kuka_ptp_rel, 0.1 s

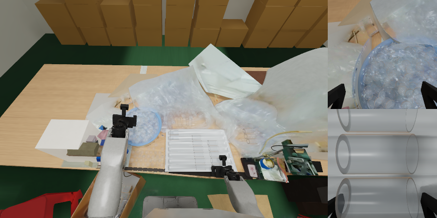R joints 19 -10 -3 74 -6 -31 6, 345 -328 40, 42 0 -91, 0 -100 0, 89. L joints -6 8 1 -98 0 41 0, 590 296 341, 77 10 -63, 0 -99 -15, 89. Torso joints -30. Base. Camera 159 59 1064, 56 0 -83, 0 -100 0

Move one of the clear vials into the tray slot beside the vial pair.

R: PTP_REL {A1 -0.09, A2 0.00, A3 0.01, A4 0.00, A5 0.02, A6 0.01, A7 0.00}
